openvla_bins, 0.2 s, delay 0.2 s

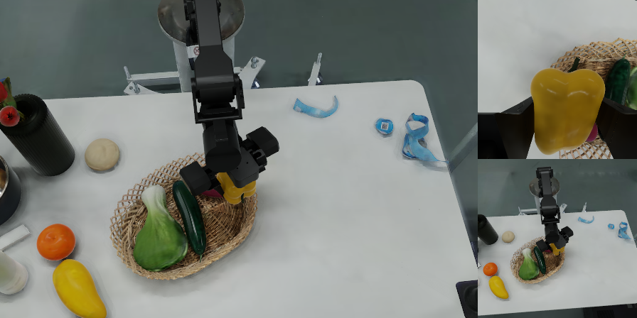R -4 51 936, 19 69 69, -86 46 -23, 53. Camera 968, 1 -46 -89

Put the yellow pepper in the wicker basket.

123 146 135 115 110 103 37
